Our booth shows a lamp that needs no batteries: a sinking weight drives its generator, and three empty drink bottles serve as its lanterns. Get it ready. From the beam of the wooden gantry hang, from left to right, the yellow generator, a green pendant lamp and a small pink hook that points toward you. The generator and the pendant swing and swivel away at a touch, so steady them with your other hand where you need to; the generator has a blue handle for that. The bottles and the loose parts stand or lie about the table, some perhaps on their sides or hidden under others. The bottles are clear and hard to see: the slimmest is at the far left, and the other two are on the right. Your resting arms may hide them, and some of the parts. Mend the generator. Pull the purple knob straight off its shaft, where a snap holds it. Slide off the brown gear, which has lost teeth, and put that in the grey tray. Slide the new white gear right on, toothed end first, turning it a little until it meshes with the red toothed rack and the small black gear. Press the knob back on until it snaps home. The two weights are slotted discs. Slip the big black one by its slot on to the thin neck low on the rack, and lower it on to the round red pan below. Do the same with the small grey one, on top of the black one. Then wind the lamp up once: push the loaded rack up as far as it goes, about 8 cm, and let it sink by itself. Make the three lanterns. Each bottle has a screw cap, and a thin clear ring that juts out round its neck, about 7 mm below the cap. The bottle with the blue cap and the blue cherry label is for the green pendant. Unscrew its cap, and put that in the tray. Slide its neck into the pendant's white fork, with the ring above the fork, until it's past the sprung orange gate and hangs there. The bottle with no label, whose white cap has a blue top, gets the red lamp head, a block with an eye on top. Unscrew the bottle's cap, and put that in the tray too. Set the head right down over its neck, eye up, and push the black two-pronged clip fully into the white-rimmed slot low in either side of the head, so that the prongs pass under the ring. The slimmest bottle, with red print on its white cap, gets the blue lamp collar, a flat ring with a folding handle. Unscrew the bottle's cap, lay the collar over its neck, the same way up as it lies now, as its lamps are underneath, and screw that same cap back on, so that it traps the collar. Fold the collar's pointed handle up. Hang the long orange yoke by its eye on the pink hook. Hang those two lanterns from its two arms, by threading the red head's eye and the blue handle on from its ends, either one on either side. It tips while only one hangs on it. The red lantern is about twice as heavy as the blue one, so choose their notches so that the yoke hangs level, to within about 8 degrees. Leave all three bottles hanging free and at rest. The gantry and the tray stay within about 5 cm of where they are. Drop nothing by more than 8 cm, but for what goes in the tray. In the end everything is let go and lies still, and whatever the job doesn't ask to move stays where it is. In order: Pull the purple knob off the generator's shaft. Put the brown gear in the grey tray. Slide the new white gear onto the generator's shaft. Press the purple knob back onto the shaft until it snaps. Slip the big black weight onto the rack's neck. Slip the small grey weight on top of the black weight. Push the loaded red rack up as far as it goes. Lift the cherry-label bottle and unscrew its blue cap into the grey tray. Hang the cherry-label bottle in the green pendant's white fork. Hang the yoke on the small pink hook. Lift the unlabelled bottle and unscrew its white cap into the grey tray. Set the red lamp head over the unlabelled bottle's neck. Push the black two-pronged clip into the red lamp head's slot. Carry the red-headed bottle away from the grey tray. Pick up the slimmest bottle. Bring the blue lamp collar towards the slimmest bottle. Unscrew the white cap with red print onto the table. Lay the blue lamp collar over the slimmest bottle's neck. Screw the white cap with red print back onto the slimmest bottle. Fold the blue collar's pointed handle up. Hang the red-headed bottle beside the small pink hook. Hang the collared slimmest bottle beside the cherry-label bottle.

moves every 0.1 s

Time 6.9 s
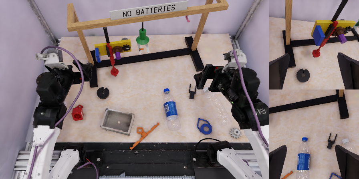C561 R560663355481536591597522511088 L435654366518510598595472485088

R486502503502499499460 L501504503498502493495
R472503505505498499460 L502508505495504486495
R461504508507498498467 L503511508493506480500
R461500513510501499493 L506513509492508476500
R466495518512504500500 L510511509493510475500
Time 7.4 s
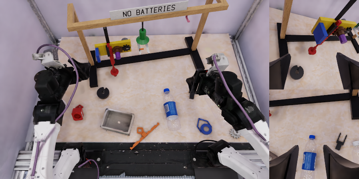C561 R548667355474536590596518520044 L433658368519514597590458488083

R467491519514506501500 L512507508494511474500
R467489519515505501500 L513504508495511473500
R465488518515505502500 L513503507495511473500
R465488517515505502500 L512503507496511473500
R464489517514504502500 L512502507496511473500
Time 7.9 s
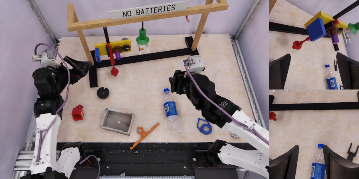C561 R530672360474529592596512524044 L435664372532517593570429489083

R464486515515503502500 L511502507496511474500
R464486516515503501500 L511501507496511474500
R463487514515502501500 L510500506496510474500
R461488514515501501500 L509500506497510474500
R462489513514501501500 L508500506497510474500
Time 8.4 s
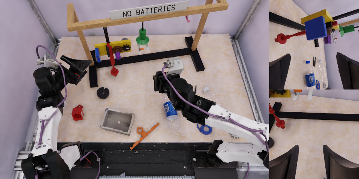C561 R513673365472519594596507527044 L437669376545515588543410493083

R461488512514501501500 L508500506497510474500
R475486509512501501500 L507495503499508482500
R476482508512501502500 L506494502500508483500
R479477508511501504500 L505492501501507485500
R476479508511501503500 L504496502500506485500
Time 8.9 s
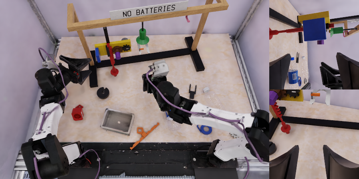C561 R502676367471512595596501529044 L438671378553508585520402497083

R481480506509501503500 L503499501499505489500
R483476506509501504500 L503496500500505491500
R486473505508501505500 L503495500501504492500
R485474505508501505500 L502497500501504492500
R486478504507500503500 L502500500500504493500
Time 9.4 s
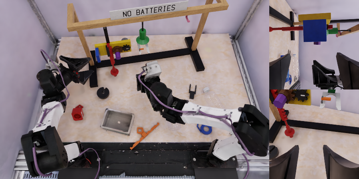C561 R497677369470507595595500530044 L439672379556504583508400500083

R487480503506500503500 L502500500500504494500
R488480503506501503500 L501499499501503494500
R487479503506501503500 L501499499501503495500
R488480503506501503500 L501500499500503495500
R491481503505501503500 L500498499501502497500
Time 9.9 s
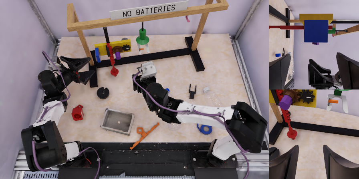C561 R493677370469505595595498531044 L439673380558502581501400502083

R495480502505501503500 L500498498501502498500
R496479501505501504500 L500498498
R497479501504501504500 L500499498
R497481501504501504500
R497482501504500503500
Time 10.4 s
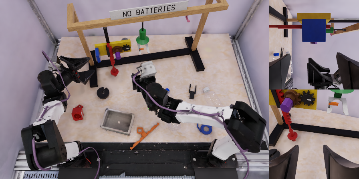C561 R492675370469503595595498531044 L439672379559500581500400501083

R497484501503500503500
R498489500
R499494500
hold
hold
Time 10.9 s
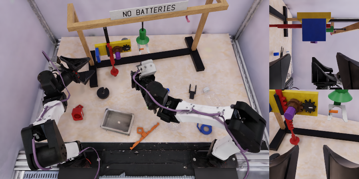C561 R491672370469500595595500531044 L439672379560500580500400501083

hold
L506501510
L513500519
L512499518
L514492521503499501500
L511485521506498501500
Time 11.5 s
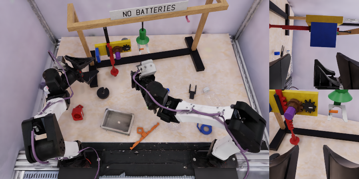C561 R491672370469500595595500531044 L443676383561503579499400505083

L512483523506498501500
L509485518505498501500
L507485516505498501500
L506484514505498501500
L507485515505498501500
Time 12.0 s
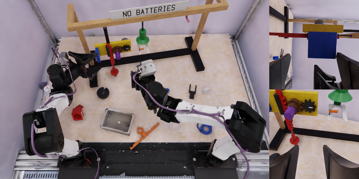C561 R491672370469500595595500531044 L446675388561503579499400504083

L508486514504498501500
L508486514505498501500
L507485514505499501500
L507486513505499501500
L505486510504499501500
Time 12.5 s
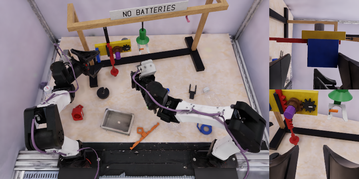C561 R492672370469501595595499531044 L448676391561503579499400504083

L504485507505499501500
L503485506505499501500
L503486506504499501500
L502486506504499501500
L503486505504499501500
L502489504504499501500
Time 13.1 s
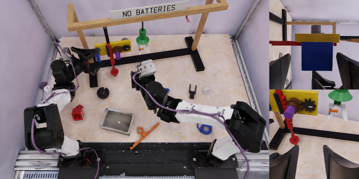C561 R492672370469501595595499531044 L449673392560501580499400501083

L501495502
L500498501
hold
hold
hold
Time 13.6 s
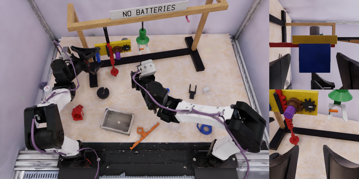C561 R492672370469501595595499531044 L449672393559500580499400501083

hold
L501499499501500500460
L501499499501500500460
L500499499500500500460
L500500499500500500460
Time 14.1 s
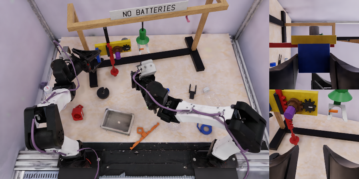C561 R492672370469501595595499531044 L449672393559500580500400500050

L500500499500500500460
L500500499500500500460
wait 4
R487500506 L501500498500496500490
R477499510 L501500497500493500490
R470501514 L501500496500491500490
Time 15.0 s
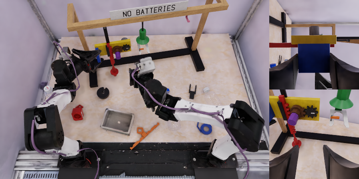C561 R488668372469498595595502531044 L449672393557500582500400500050

R476512511499501497500 L501500497499492499490
R480518508498500496500 L501500497499493499490
R482515506498501497500 L501500497499494499490
R481510507 L501500497499494499490
R482511506 L501500497499494499490
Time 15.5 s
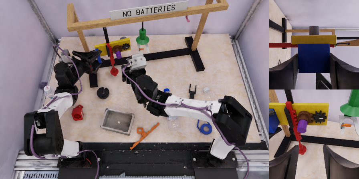C561 R482667376470497595595502530044 L449672392551500586500400500050

R485516504498500496500 L501500497499495500490
R486517503498500496500 L501501498499495500490
R486517503498500496500 L501501498499496500490
R486516503498500496500 L501501498499496499490
R487516503498500496500 L501501498499496499490
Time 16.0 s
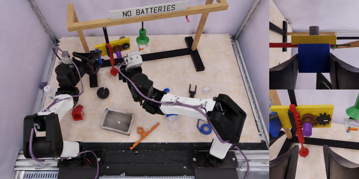C561 R478667378470497595595503530044 L450672391547500588500400500050

R489517501498500496500 L501500498499497499490
R492517500498500496500
R493518499498500496500
R494517499498500496500
R494517499498500496500
